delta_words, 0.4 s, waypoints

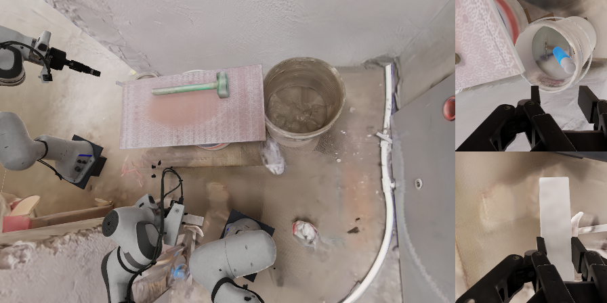R -366 903 -109, 22 97 -6, -23 -1 -97, 33. L -726 783 489, 60 80 -8, -71 57 40, 48. Camera 1149, -20 97 17, 98 20 0

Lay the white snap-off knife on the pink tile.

R right 37 up 84 away 55 tipnear 1 tipright 3 close 32 L left 18 up 73 near 27 tipnear 1 tipleft 1 open 1
